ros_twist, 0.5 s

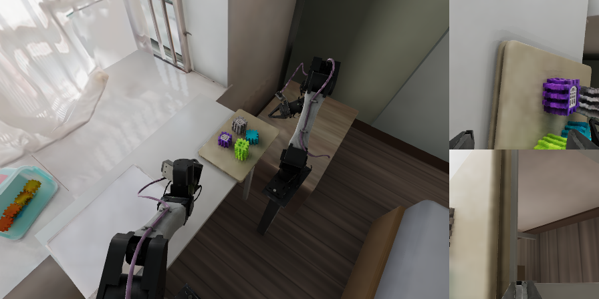R 227 -541 20, 64 63 -44, 2 -59 -81, 0. L 265 -72 118, 50 -66 -56, 14 -58 80, 45. Camera -88 171 861, 36 -42 -83, -76 -65 0

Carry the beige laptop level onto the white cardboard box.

right_twist: {linear: {x: -0.001, y: -0.003, z: 0.000}, angular: {x: 0.01, y: -0.01, z: -0.02}}
right_gripper: {position: 0.024}
left_twist: {linear: {x: 0.000, y: 0.000, z: 0.000}, angular: {x: 0.00, y: 0.00, z: 0.00}}
left_gripper: {position: 0.045}
